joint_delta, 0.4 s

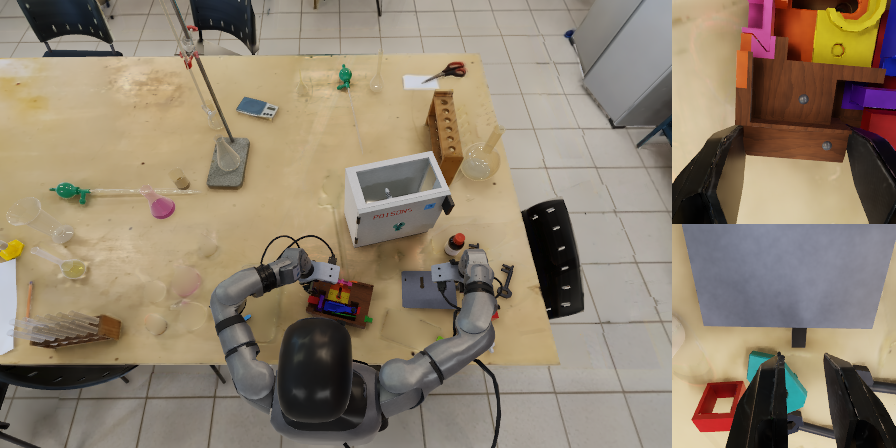R joints -76 -75 93 41 15 -10 65, 280 -368 57, -1 -12 -99, 100 -4 -1, 21. L joints -94 45 -93 3 -39 40 -48, 288 41 37, -4 -27 -96, -99 16 0, 53. Camera -12 -25 1024, 44 1 -90, 0 -100 -1

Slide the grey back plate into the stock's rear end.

R498499502499499509500501 L500500500500500500500487
